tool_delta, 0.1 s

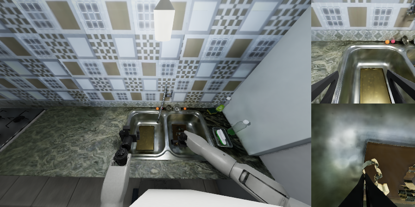R 253 927 288, 0 100 -1, -8 1 100, 3. L -174 612 300, 2 35 94, 100 0 -2, 89. Base. Camera 805, 0 74 67, 100 0 0

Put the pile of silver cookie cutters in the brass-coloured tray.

R502523501500500500497 B500500500
